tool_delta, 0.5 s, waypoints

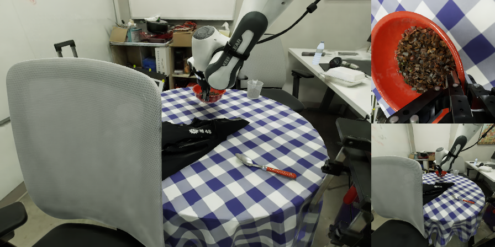R 97 378 832, 12 88 47, -21 48 -85, 7. Camera 470, 0 53 85, 100 0 0

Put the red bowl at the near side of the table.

R689498499500522538493
